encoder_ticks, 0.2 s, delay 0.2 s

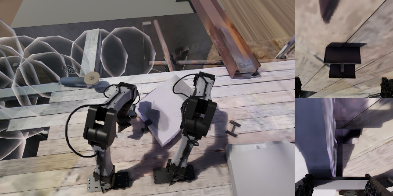R joints -27 113 89 -88 -4 14, 253 -273 91, -31 24 -92, -66 -75 3, 55. L joints -23 112 82 -84 -18 34, 266 109 77, -24 44 -87, -88 -48 0, 84. Camera -111 -38 932, 52 -4 -85, -10 -99 -2
1739,3333,3059,1043,2005,2204,55,1792,3324,2980,1095,1844,2439,84

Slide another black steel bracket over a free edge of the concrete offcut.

1737,3336,3064,1040,2008,2204,86,1792,3324,2980,1095,1844,2439,84
